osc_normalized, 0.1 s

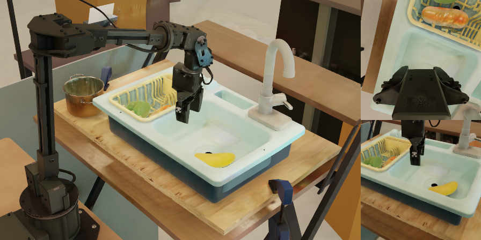R 311 -10 123, -3 5 -100, 92 39 -1, 45. Camera -275 -656 665, 55 63 -54, 76 -65 1

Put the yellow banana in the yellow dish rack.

[0.002, -0.038, -0.002, -0.004, -0.003, 0.112, -0.60]
